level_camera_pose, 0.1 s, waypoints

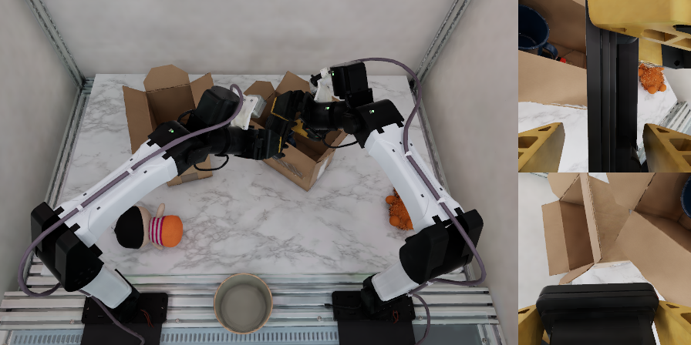R 76 671 520, -72 58 38, 64 77 4, 70. L 35 683 461, 71 60 37, 70 -53 -48, 51. Camera 973, 2 87 49, 100 -3 0
R519668380428558538564577504070 L509671365571560537570447452051

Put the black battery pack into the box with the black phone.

R519668380427557538563577505029 L509671365571560538570447452009
